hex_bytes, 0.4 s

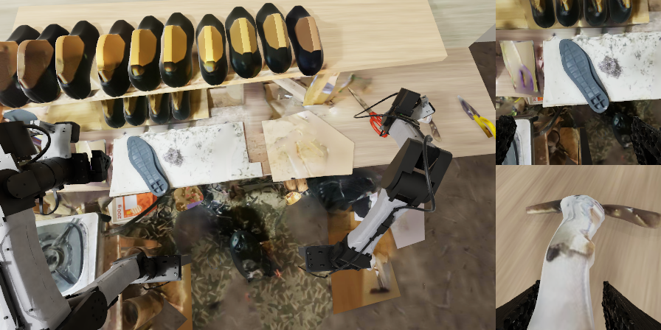R 592 839 434, 70 64 32, 40 3 -92, 47. L -385 562 183, -3 87 49, 100 1 5, 94. Camera 878, 0 96 30, 100 0 0

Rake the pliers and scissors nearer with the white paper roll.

84B80765A7848C862DF2A800800800800800800000
